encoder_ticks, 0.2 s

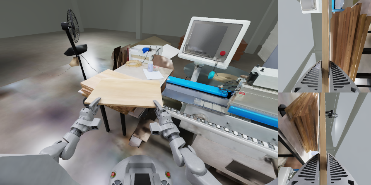R joints -100 -20 -26 -97 -77 -11 -20, 331 -82 172, 96 28 6, -6 -1 100, 23. L joints 94 50 29 -89 43 6 35, 361 290 169, 97 -22 6, 6 0 -100, 21. Base. Camera -224 26 665, 81 -1 -59, 0 -100 1
912,1820,1758,947,1177,1921,1822,23,3112,2621,2378,1041,2543,2121,2452,21,0,0,2048

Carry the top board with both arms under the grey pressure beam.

890,1780,1789,881,1192,1941,1848,0,3162,2637,2353,933,2544,2197,2423,0,0,0,2048
